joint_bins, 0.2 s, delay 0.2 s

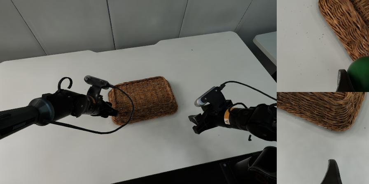R joints 29 58 -14 -15 15 15, 204 -215 133, 52 24 -82, 42 -91 0, 57. L joints -32 97 -46 0 17 -1, 309 120 105, 36 -23 -90, -53 -85 1, 44. Camera 2 44 663, 53 -10 -84, -19 -98 0

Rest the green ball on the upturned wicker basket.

128 128 128 128 128 128 144 120 142 102 128 142 127 83
